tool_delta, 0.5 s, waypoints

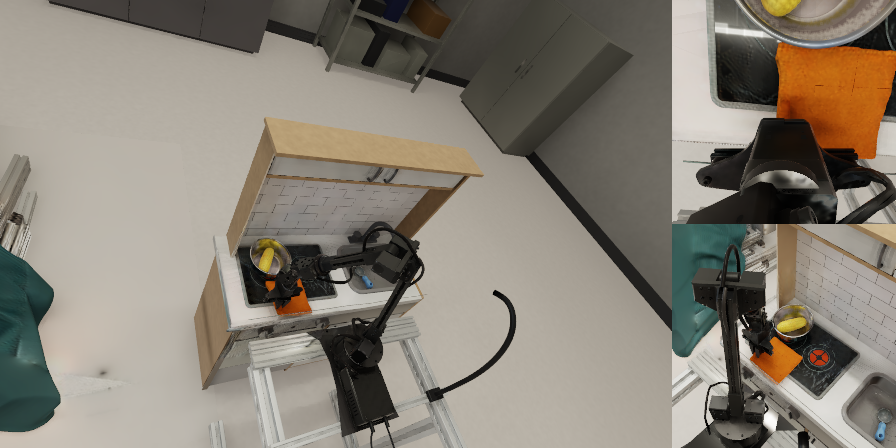R 211 827 481, 1 100 -1, 90 -1 43, 9. Camera 916, 31 68 67, 91 -41 0

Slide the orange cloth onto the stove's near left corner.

R512443501501504499491
